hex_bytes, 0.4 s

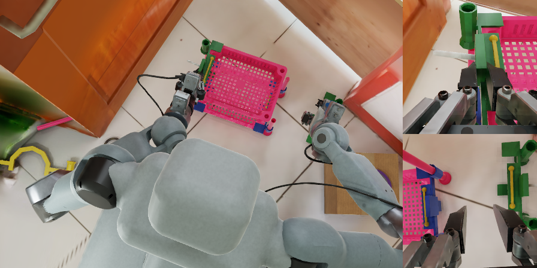R 356 1607 316, 3 91 40, 92 13 -37, 31. L -3 1515 442, 29 56 78, 94 -2 -34, 10. Camera 1792, 0 99 16, 100 0 0

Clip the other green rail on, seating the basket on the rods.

781A1C9937418677FAAFD800800800800800800FFF
